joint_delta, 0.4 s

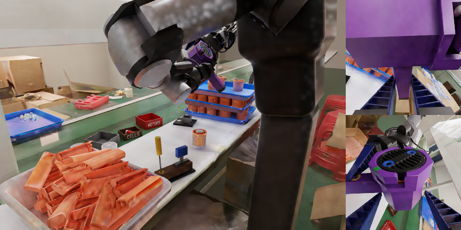R joints -57 -86 63 -118 21 -35 -57, 317 -43 324, -1 93 -35, 57 30 76, 88. L joints -42 64 -73 -119 14 -23 19, 248 -58 274, 9 -100 -2, -79 -8 61, 30. Camera -192 761 439, 57 -75 -34, -80 -60 -1

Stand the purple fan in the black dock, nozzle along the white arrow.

R564415495516422442508499 L500500500500500500500470
